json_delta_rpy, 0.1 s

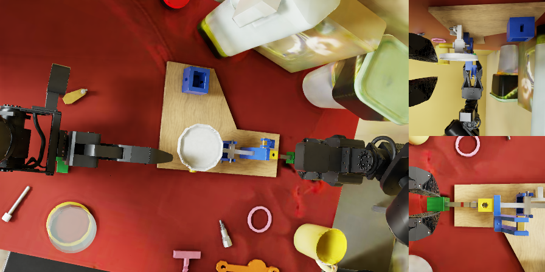R 489 -174 80, 0 -1 -100, 98 21 0, 24. L 405 118 119, 20 -98 0, 1 1 100, 23. Camera 366 336 868, 12 -35 -93, 28 -89 37

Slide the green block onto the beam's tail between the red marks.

{"right": {"position": {"x": -0.2, "y": 1.2, "z": -0.4}, "rotation": {"roll": 0.3, "pitch": 0.2, "yaw": 0.0}, "grip": 0.00}, "left": {"grip": 0.26}}
